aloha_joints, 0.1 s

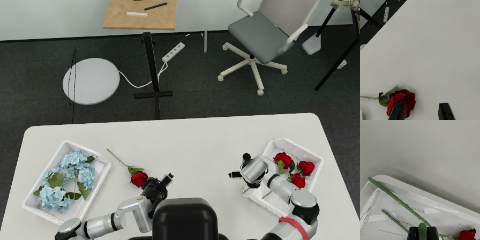R joints -57 -69 66 -81 -63 62 -137, 369 -397 111, 6 -20 -98, 99 -9 8, 5. L joints -38 43 -53 -131 3 80 62, 335 77 218, 62 -20 -76, -64 -70 -33, 35. Camera 44 -10 1417, 46 -2 -89, -4 -100 0
[-0.672, 0.755, -0.926, -2.289, 0.057, 1.397, 1.082, 0.39, -0.996, -1.196, 1.146, -1.421, -1.101, 1.083, -2.383, 0.06]

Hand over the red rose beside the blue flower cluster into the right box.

[-0.672, 0.755, -0.926, -2.289, 0.057, 1.397, 1.082, 0.40, -0.986, -1.207, 1.147, -1.429, -1.102, 1.075, -2.388, 0.00]
